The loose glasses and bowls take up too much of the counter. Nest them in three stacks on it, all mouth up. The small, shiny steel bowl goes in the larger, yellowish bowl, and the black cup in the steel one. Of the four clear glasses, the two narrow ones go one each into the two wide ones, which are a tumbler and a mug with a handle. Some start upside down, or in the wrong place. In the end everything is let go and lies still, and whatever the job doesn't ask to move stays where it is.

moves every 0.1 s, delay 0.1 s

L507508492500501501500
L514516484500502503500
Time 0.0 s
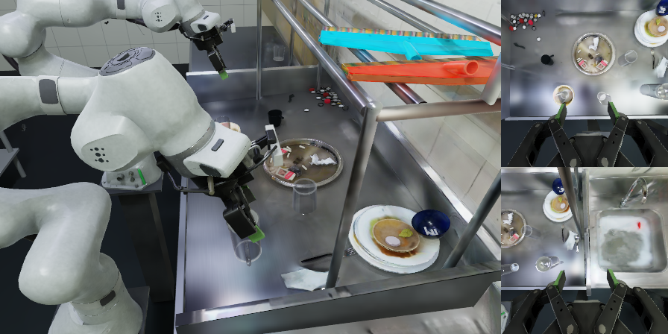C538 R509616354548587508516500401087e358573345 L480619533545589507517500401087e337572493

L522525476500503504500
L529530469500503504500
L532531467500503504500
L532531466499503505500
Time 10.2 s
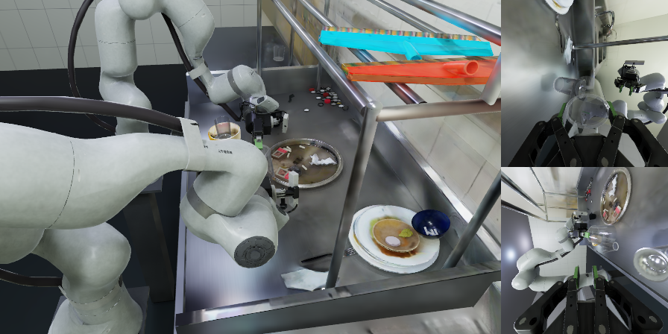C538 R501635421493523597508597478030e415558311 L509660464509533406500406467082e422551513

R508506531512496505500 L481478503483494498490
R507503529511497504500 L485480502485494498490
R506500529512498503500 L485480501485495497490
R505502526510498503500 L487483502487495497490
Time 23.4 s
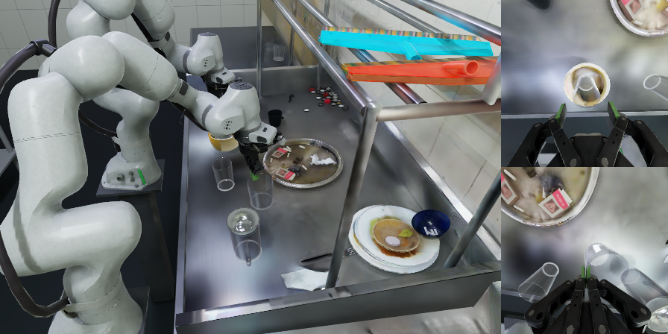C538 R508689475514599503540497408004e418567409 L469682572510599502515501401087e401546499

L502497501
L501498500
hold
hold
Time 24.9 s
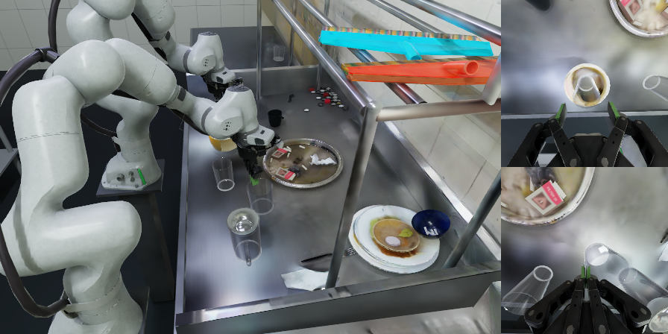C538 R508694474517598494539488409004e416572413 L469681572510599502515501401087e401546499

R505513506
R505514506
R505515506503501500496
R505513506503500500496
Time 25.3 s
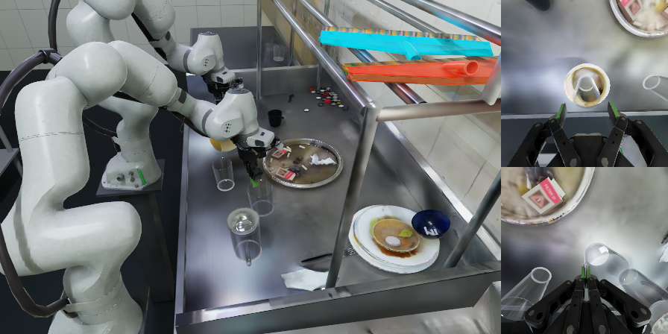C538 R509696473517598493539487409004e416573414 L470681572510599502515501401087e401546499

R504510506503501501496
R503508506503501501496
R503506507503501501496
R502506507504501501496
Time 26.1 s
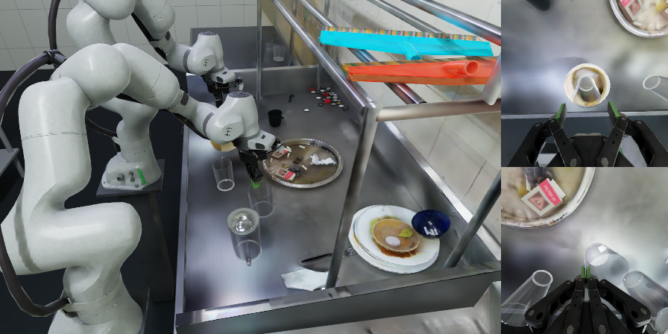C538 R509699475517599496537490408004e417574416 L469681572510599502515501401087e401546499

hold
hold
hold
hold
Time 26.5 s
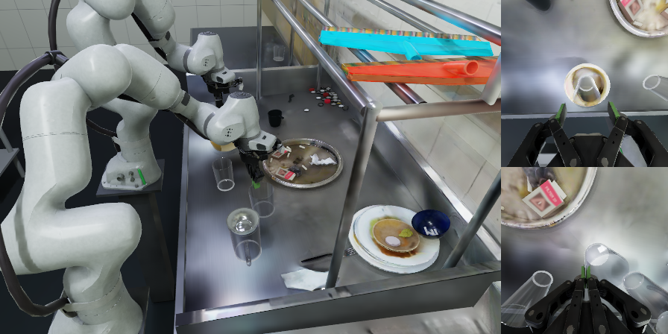C538 R510699475516599496538490408004e417575416 L469681572510599502515501401087e401546499

R499501500499499500531
R499501500499500500531
R499501500500500500531
R499501499500500500520
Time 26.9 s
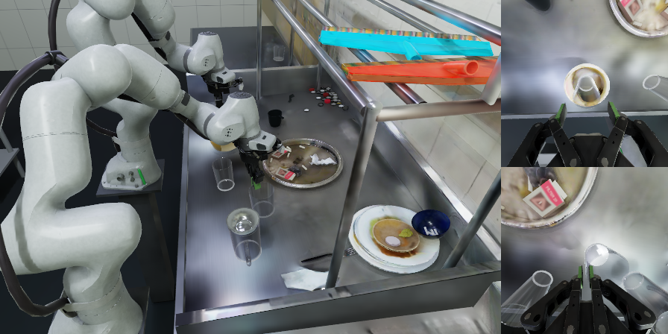C538 R510699475517599496539490408021e417575416 L470681572511599502515501401087e401546499

R499500499500500500507
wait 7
R498486498 L500502500
R496471498 L500504500
R495458492500501500540 L501505500
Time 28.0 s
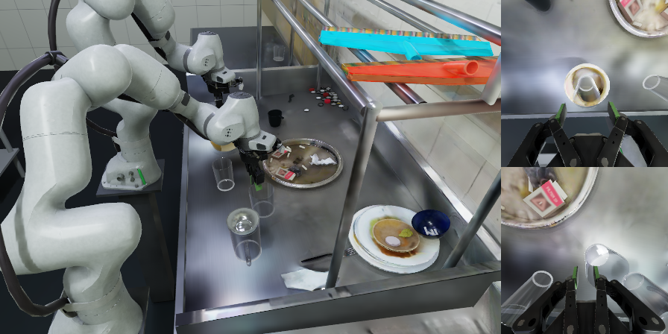C538 R510699475517598497539490408035e417574416 L470681572511599502515501401087e401546499

R491449486500501500540 L501506500
R488446479500501500540 L501507500
R487453467500502500540 L501508500
R486462457501503500528e500455445 L501509500
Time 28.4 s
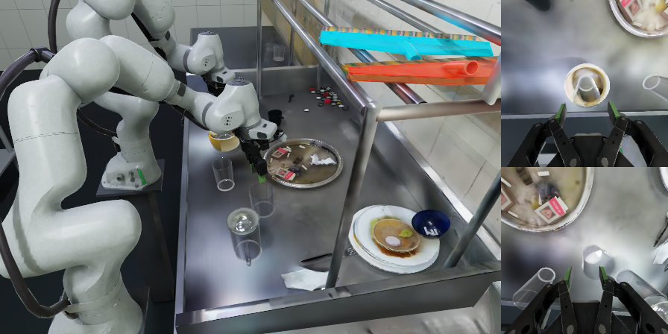C538 R512686474520598497538490408066e414569411 L470681572511599502515501401087e401546499

R486469451502503500515e503455440 L501510501
R486480462502503500500 L501510501
R485482463503502500500 L502511501
R487481463503502499500 L502512502
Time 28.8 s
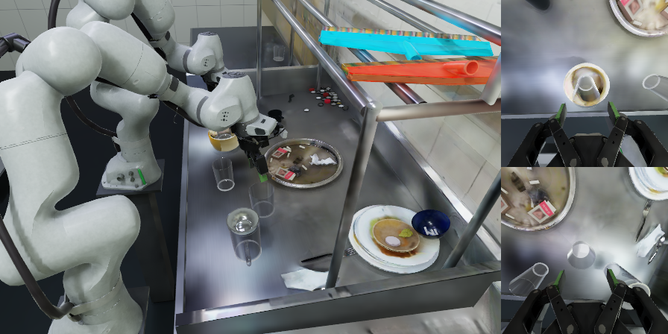C538 R511677462523597497536489407087e412560399 L469681572510599502515501401087e401546499

R490478460503503498500 L503512502
R489484470503502499500 L503512502
R489486470504502500500e497481457 L504512502
R491486468503502499500e486488466 L504513502
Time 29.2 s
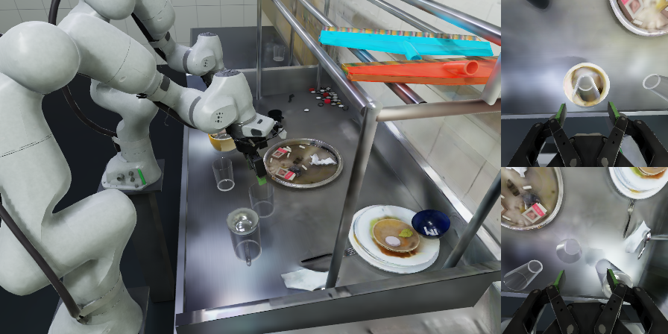C538 R511670451526597499533490406087e409554388 L469682571510599502515500401087e401546500

R494482463503502498500 L504513502
R495486472502501498500 L504513502
R498484470502501496500 L503513502
R499479468502501495500e452512499 L503513502
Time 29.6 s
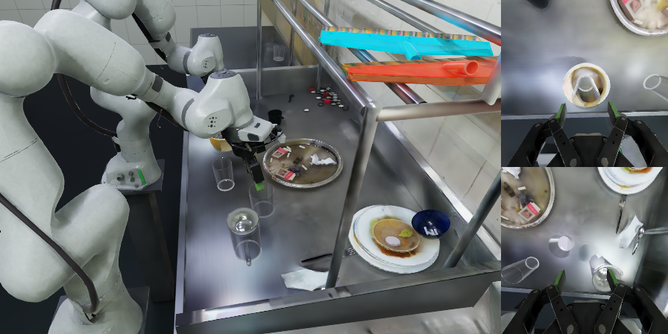C538 R509666441525597501530493405087e404552380 L469683571510599502515500401087e402546501

R500474461502502493500e440518503 L503513502
R501475467500501493500 L504512502
R499473463499502492500 L504512502
R497472463499502493500e443525505 L504513502
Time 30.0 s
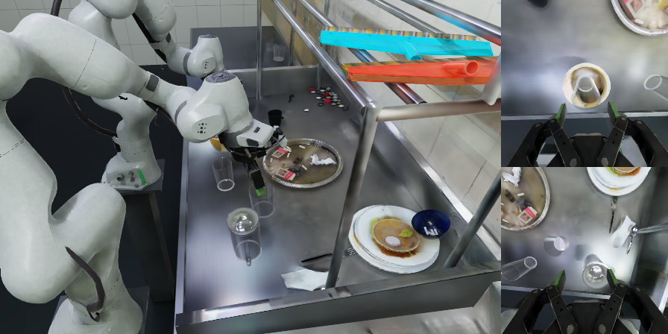C538 R510662431528596504529496404087e394554379 L469684571510599502515500401087e402546501

R496471459501502494500e444528505 L504513502
R497477467500502495500 L503513502
R497475465500502495500 L503513502
R496475464501502495500 L503513502
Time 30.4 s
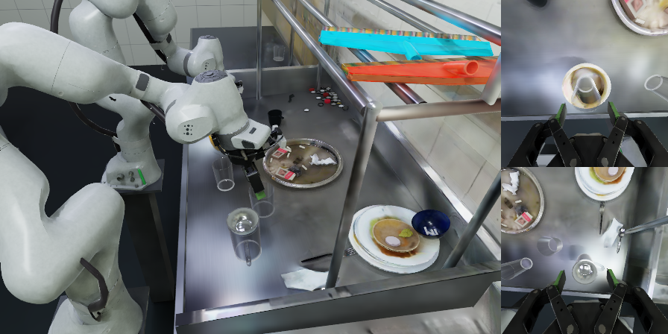C538 R510655421533594504526495404087e382559380 L469684571510599502515500401087e403546502

R495473460502502495500e457532508 L503513502
R495479469502502496500e463532514 L503512502
R496478467501502496500 L503512502
R497475463500503495500 L503512502
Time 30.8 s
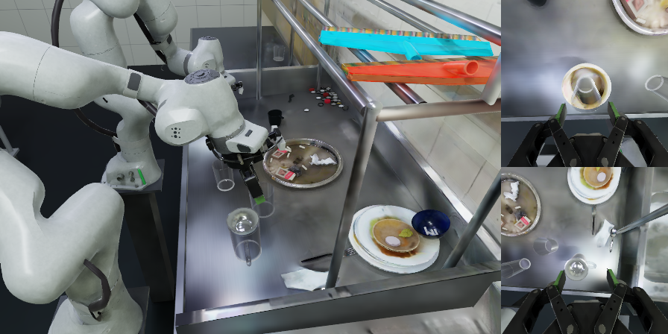C538 R510650411536593506524497403087e373565381 L469685572511599502515500401087e403546503

R498472458501503495500e469538519 L503513502
R498477467501502496500e476535522 L503512502
R499477465501502496500 L503513502
R499476462500503495500 L503513502
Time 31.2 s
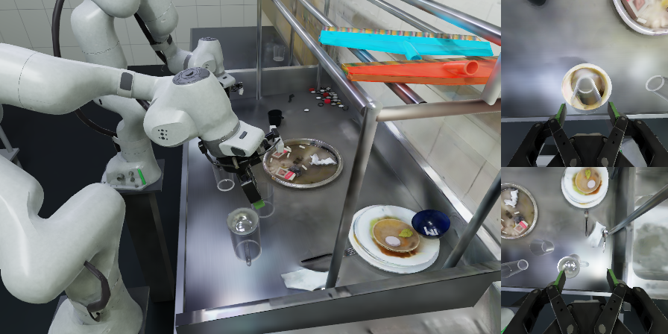C538 R510644401539592507522498403087e366573384 L470686572511599502515500401087e403546504

R499473458501503495500e485533524 L503513502
R498479468502502496500e489530524 L503512502
R498479467502502497500 L503512502
R498479468501502496500 L503512502
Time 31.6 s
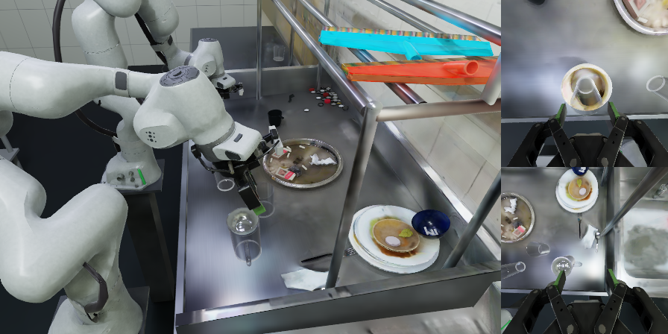C538 R510638391543590507520499402087e363579389 L470687572511599502515500401087e404546505

R498479469501502497500e498521520 L503512502
R498481473501501497500e499518519 L503512502
R498485478501501498500 L503512502
R498487481 L503511502
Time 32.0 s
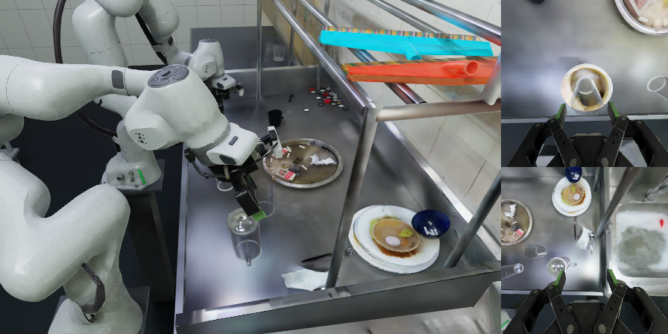C538 R511633382545589508518499402087e362584393 L470688572511599502515500401087e404546505

R498489485501501498500 L503511501
R498490488e501511512 L503511501
R498491489e502510512 L503511502
R498491489501501499500 L503511501
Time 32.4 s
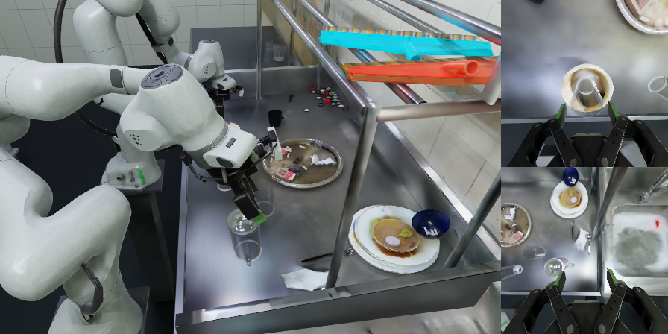C538 R511631378547588508518500402087e363585396 L470688572511599502515500401087e405546506

R498490489 L503509501
R498490490 L503508501
R498492493 L503506501
R498494496e501508508 L503506501
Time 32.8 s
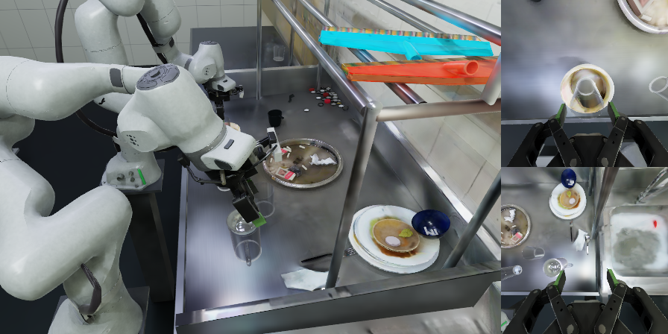C538 R511630375548588508517500401087e364586398 L470690572511599502515500401087e405547508

R498495497e500508507 L503505501
R498495498 L503505501
R498495499 L502505500
R498495499 L501504500
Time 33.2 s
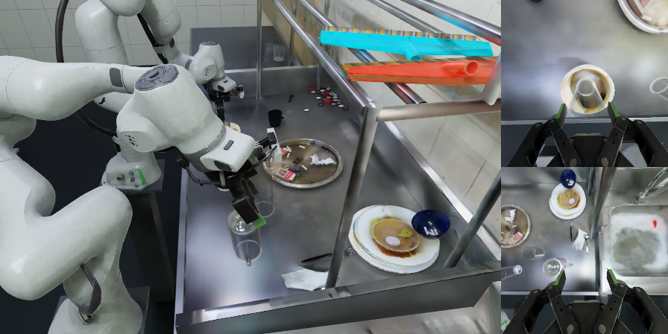C538 R511630375547588508517500401087e364586398 L470690572511599502515501401087e406547508

R499495500 L500502501
R500495500
R501496500 L500499502
R501498501 L500498502
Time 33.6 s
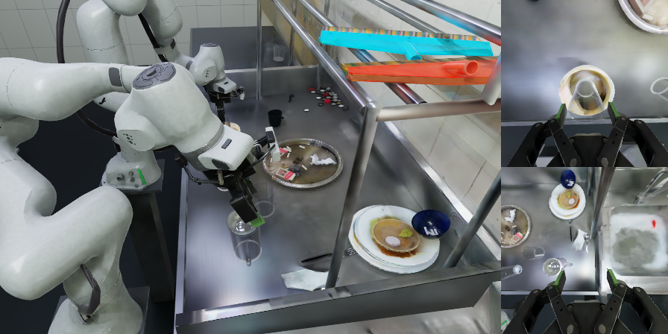C538 R510629374548587508517500401087e364588400 L471691572511599502515501401087e407547509

L500498502
L500498502
L499499502
hold
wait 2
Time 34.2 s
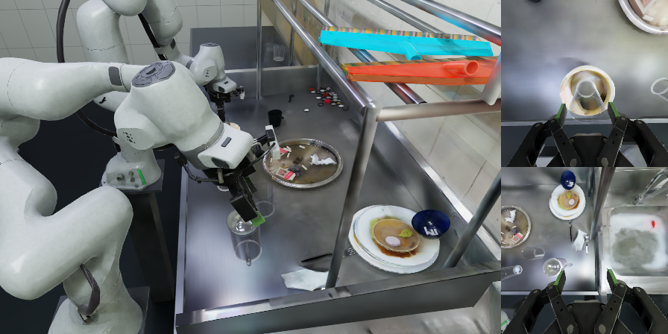C538 R510628374548587508516500401087e364588400 L471691572511599503515501401087e407547509

hold
hold
hold
L500500499500500500460
L500500499500500500460
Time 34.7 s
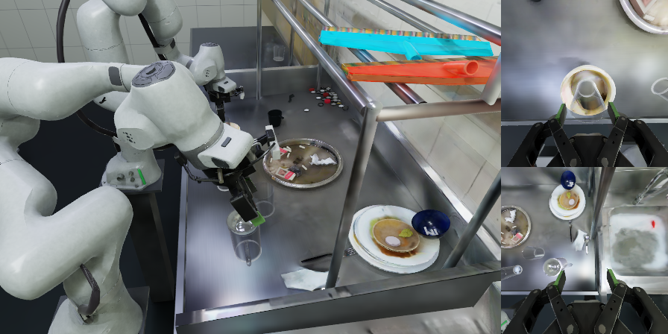C538 R510628374548587508516500401087e364588400 L470691572511599503515501401087e407547509

L500499499500500500460
L500500499500500500460
L499497498500500500460
L499497498500500500460
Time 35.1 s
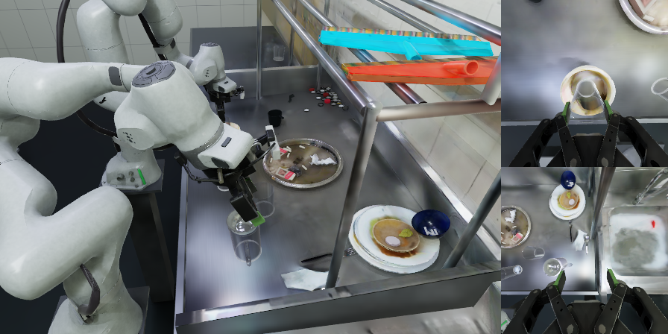C538 R510628374548587508516500401087e364588400 L471691572511599503515501401071e407547509

L498497499
L498497499
L498497499
L498497499
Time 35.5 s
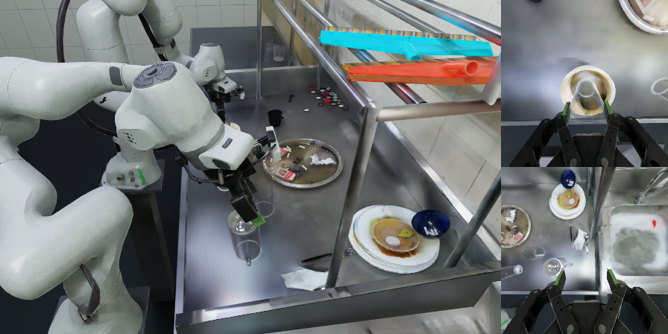C538 R510629375547588508517500401087e364588400 L471691572511599503515501401071e406547509

L497484498
L496470498
L500453491
L504439483
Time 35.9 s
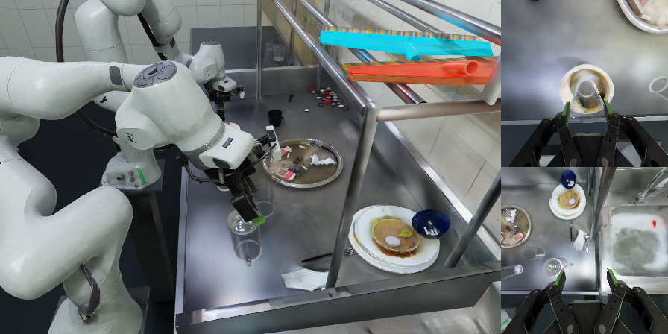C538 R510628375548588508517500401087e364588400 L470689572509600501515500401071e405547506

L512448471502501498490
L520461459502502498490
L526477451501502497490
L528488448500502497490
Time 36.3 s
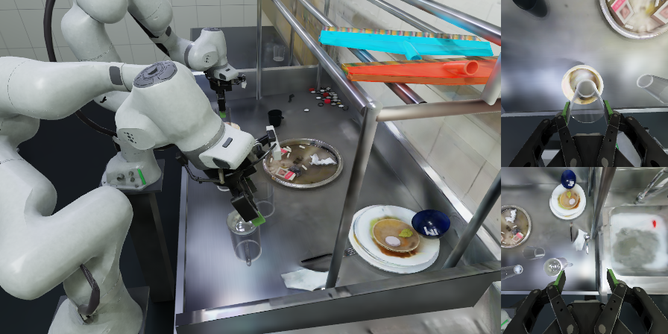C538 R510628375548588508517500401087e364588400 L473675566508600503512502401071e398547494

L527493448499502497490
L526493450499502497490
L526492451499502497490
L527490451499502497490
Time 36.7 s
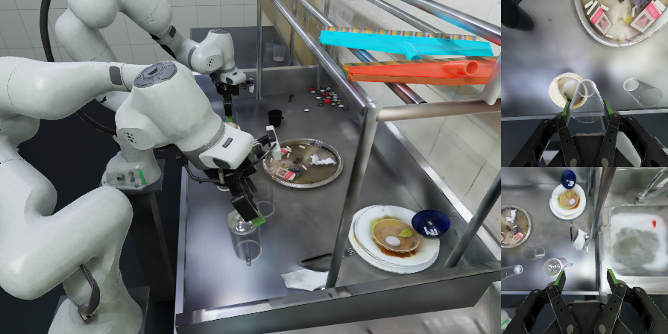C538 R510628375548588508517500401087e364588400 L481674553508600504509503400071e395547489

L527489451499502497490
L528488451498502497490
L529487450498502497490
L530487451498502497490
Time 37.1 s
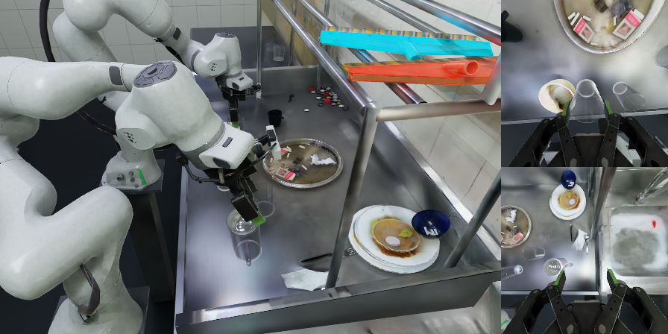C538 R510628375548587508517500401087e364588400 L488673541508600505506504400071e394548487

L529487449498502498490
L527488448498502498490
L526488447497502498490
L524489446497502498490
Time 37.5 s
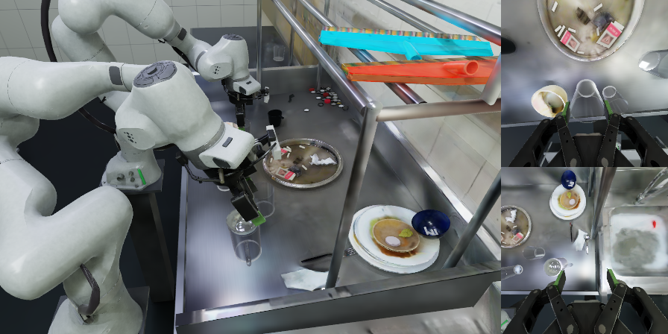C538 R510628375548587508517500401087e364588400 L495670528509599506503505400071e393548485

L522489445497502498490
L521490444496502498490
L518490443496502498490
L516491442496502498490
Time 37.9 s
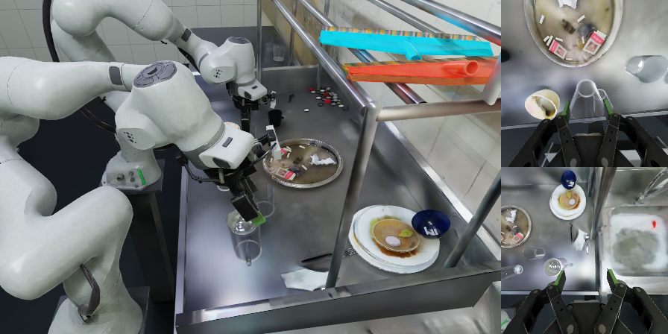C538 R510628375548587508517500401087e364588400 L500668515509599506500506400071e393549484

L515491441496502498490
L514491440496502498490
L513490440495503499490
L513490440495503499490
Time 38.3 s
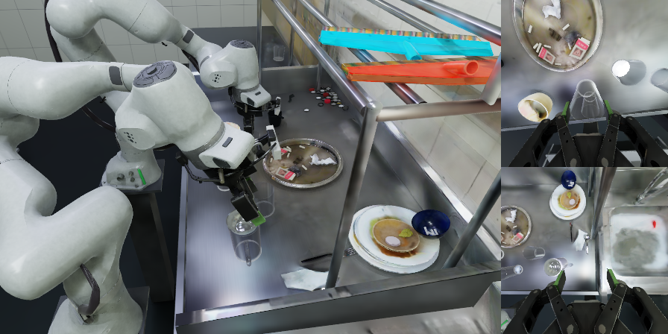C538 R510628375548587508517500401087e364588400 L503666501510599507497507400071e391549482

L513490440495502499490
L513491439495502499490
L513492439495502500490
L512496442495503500490
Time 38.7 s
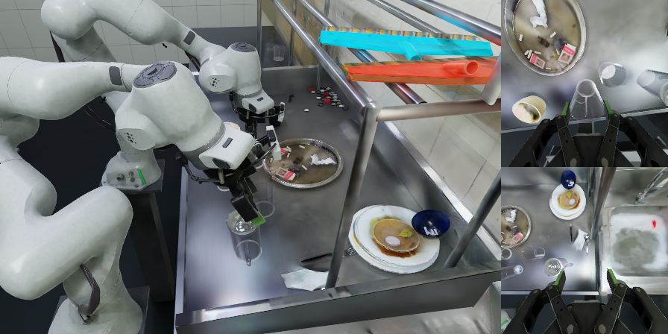C538 R510628375548587508517500401087e364588400 L506664486511599507495508400071e391549481

L512499448495503501490
L511501455496503501490
L511502462496502501490
L511502468496502501490
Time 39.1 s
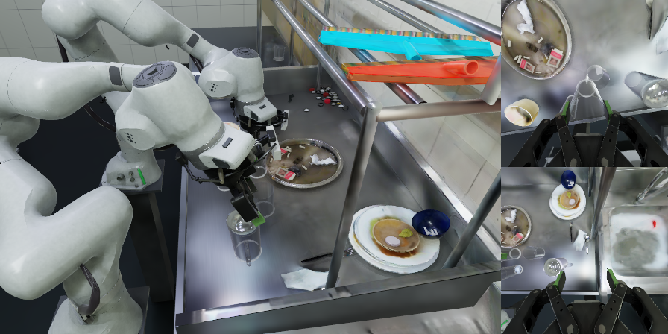C538 R510628375548587508517500401087e364588400 L508664474511599506492507401071e393549482

L510504475496502500490
L510506482497502500490
L510507486497501499490
L511507487497501499490
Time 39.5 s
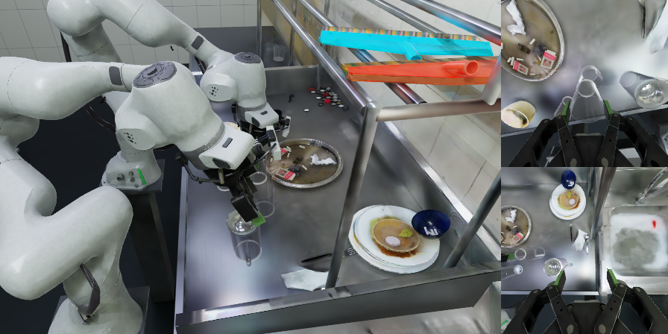C538 R510628375548587508517500401087e364588400 L508666468510599505490506401071e397549484

L511507488497501499490
L511507488497501499490
L511505488497501499490
L511503489496500498490
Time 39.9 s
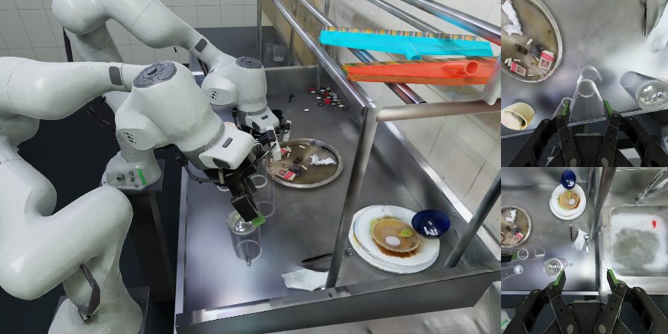C538 R510628375548587508517500401087e364588400 L508668467509599506489507401071e399548485

L510500490496500498490
L510499491497500498490
L509498492497500498490
L509498492497500498490
